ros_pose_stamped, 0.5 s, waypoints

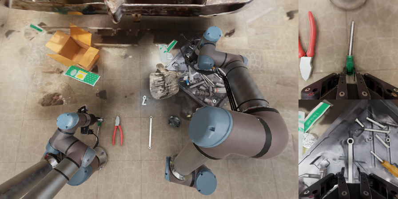R 718 -323 38, -1 0 -100, 9 -100 0, 39. L 274 341 20, 1 -1 -100, 0 100 -1, 21. Camera 309 -42 814, 16 3 -99, 5 -100 -2
right_pose: {position: {x: 0.7183, y: -0.3229, z: 0.0380}, orientation: {x: -0.999, y: -0.045, z: 0.005, w: 0.001}}
right_gripper: {position: 0.0386}
left_pose: {position: {x: 0.2743, y: 0.3408, z: 0.0198}, orientation: {x: -0.002, y: 1.000, z: -0.004, w: 0.005}}
left_gripper: {position: 0.0212}

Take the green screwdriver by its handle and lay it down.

right_pose: {position: {x: 0.7191, y: -0.3228, z: 0.0331}, orientation: {x: -0.998, y: -0.049, z: -0.038, w: 0.004}}
left_pose: {position: {x: 0.2722, y: 0.3417, z: 0.0181}, orientation: {x: -0.001, y: 1.000, z: 0.000, w: 0.004}}
left_gripper: {position: 0.0397}
